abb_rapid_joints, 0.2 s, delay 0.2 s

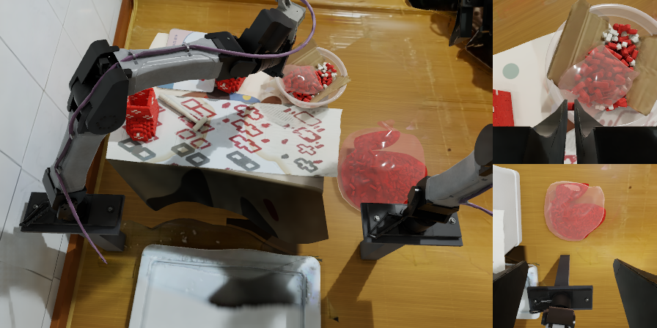R joints -10 86 111 -86 -5 -9, 281 -442 305, 48 -1 -88, 0 -100 1, 87. L joints -58 126 106 -17 -19 -16, 355 -83 131, 68 -47 -57, -55 -84 4, 6. Camera -252 -9 868, 41 1 -91, 3 -100 1
T_ROB_R: MoveAbsJ [-10.3,85.8,110.5,-86.2,-4.7,-9.4], vmax, fine, tool0;
T_ROB_R: g_MoveTo 87.0;
T_ROB_L: MoveAbsJ [-58.2,126.2,106.1,-16.5,-19.2,-16.4], vmax, fine, tool0;
T_ROB_L: g_MoveTo 6.2;

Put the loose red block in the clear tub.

T_ROB_L: MoveAbsJ [-58.5,139.3,124.8,-14.5,-8.2,-6.2], vmax, fine, tool0;
T_ROB_L: g_MoveTo 0.0;
